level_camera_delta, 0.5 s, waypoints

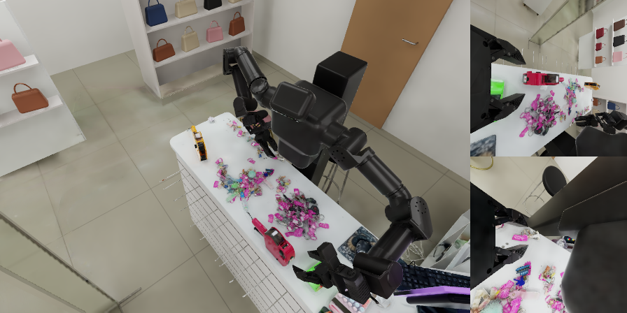R 229 1144 1025, 55 80 -23, -39 1 -92, 51. L 259 1040 378, -44 71 55, 78 0 62, 79. Camera 1177, 0 75 66, 100 0 0

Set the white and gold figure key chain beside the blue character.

R513516495500499499460 L500500500500500500501
